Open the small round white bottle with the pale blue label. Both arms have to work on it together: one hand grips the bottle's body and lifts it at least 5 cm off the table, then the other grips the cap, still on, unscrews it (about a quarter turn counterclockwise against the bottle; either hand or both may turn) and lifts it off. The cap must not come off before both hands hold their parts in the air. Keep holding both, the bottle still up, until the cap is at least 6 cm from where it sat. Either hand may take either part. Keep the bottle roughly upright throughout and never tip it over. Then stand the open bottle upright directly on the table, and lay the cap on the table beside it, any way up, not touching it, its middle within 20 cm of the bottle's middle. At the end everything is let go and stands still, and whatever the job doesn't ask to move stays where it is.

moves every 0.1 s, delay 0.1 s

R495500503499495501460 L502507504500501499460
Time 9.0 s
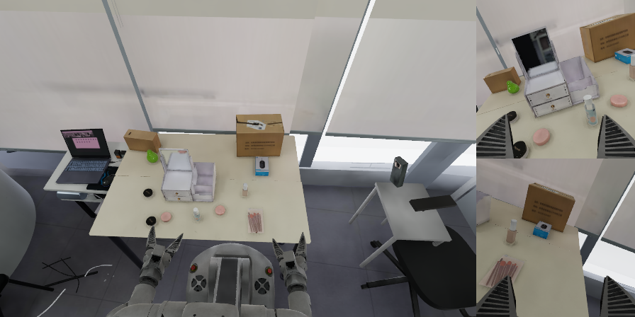C550 R555766360505537593595468508119e523729199 L422764366504535594595529485119e365702227

R491500506498491503460 L504513508500502498460
R485497511497487505460 L507519512500504497474
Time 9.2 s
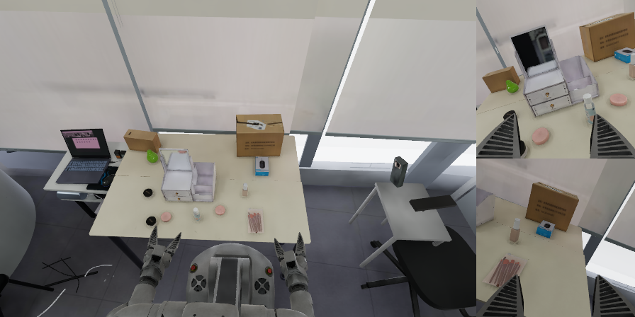C550 R554767360500539592594469512087e524731201 L422766367504536593595528485087e365703228

R481495514497484505473 L508522515500504497500e501522508
R479493517497483505483 L507523517500504496500e502523509
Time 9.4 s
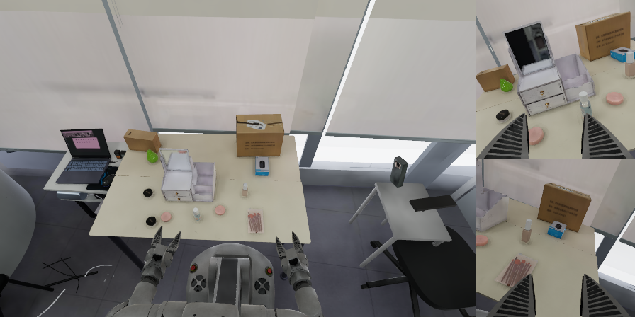C550 R551768362489541590594474523057e529739205 L424771369508536593595526482073e365707230

R479495517497483505500 L505520519500504497500
R479494518497483504500 L507520518500505496500
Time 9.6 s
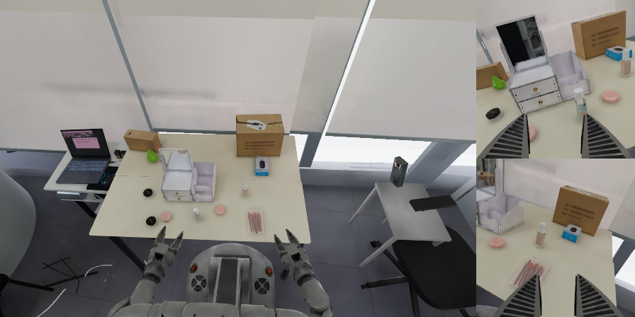C550 R545767365474544586590479538047e540750215 L426778373512537592595523478073e365712233

R479495518496483503500 L509520518500506496500
R478495519495482503500 L508521519500505496500
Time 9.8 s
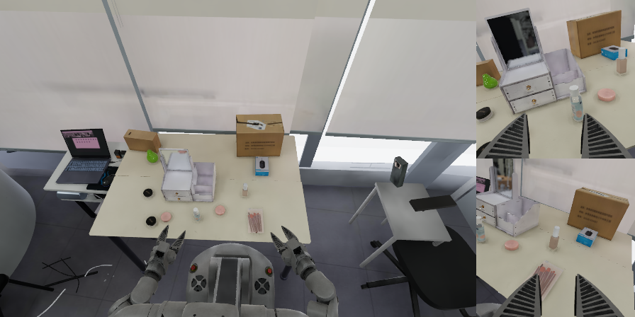C550 R542767368465545582587482547047e547755223 L428781375516537591595521475073e364714235

R478495520495482502500 L508520520500505496500
R477494521495483501500 L508518521500506495500
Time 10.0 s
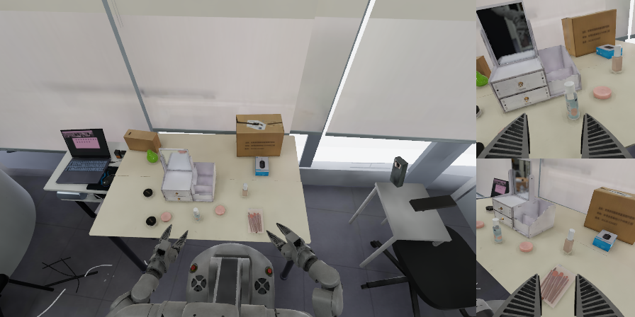C550 R537767371453548575580487558047e557759234 L430787378521537590594518471073e364717239

R475494521494483500500 L508518521500506495500
R474494523494484498500e551488567 L508517522500507495500
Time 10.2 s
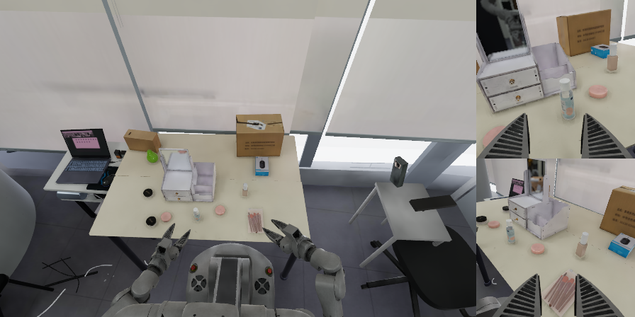C550 R532767374444550566572491568047e567761246 L432791382526537589593514467073e364720243

R474494524494484497500e549479569 L509516523500507494500
R479496524494486494500 L507512522501506494500
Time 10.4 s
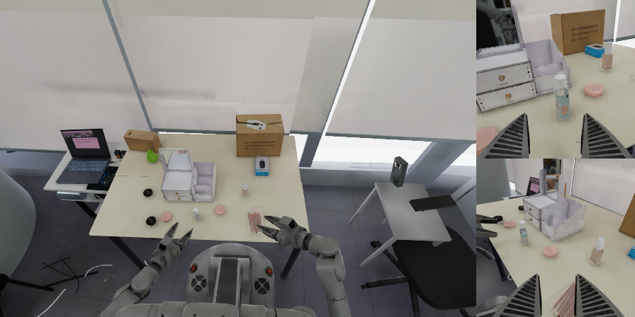C550 R523767379435555553561496579047e579757263 L435797386534537587592508461073e364724248

R483493523495490494500 L505507519501505495500
R485491520496492495500 L504504516500505496500
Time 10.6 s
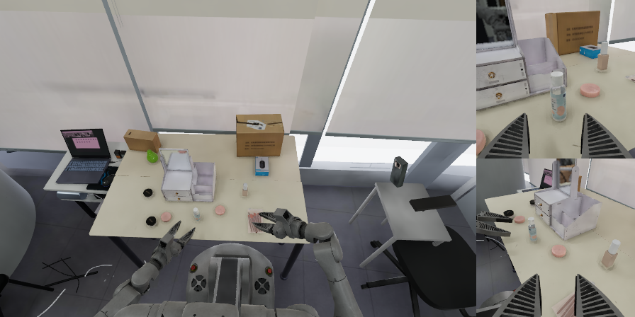C550 R520768382433559546555498583047e584754272 L436799388537536585591506458073e364726251

R492492514499495497500e516480531 L503501510500503498500
R494492512500497497500e515480523 L502499507501502499500
